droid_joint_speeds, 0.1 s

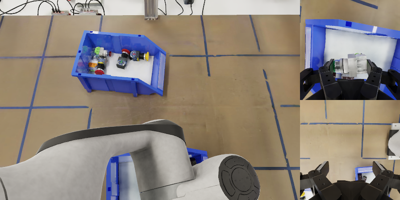R joints 0 -42 -1 -147 -1 103 45, 325 -375 385, -3 0 -100, -100 0 3, 85. L joints -38 11 -33 -134 9 135 46, 159 -83 147, -4 14 -99, -20 97 14, 61. Camera 155 -1 794, 40 0 -92, -1 -100 0

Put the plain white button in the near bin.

[0.00, 0.00, 0.00, 0.00, 0.00, 0.00, 0.00, 0.00, -0.13, 0.42, 0.14, 0.05, 0.44, 0.25, -0.12, 0.75]
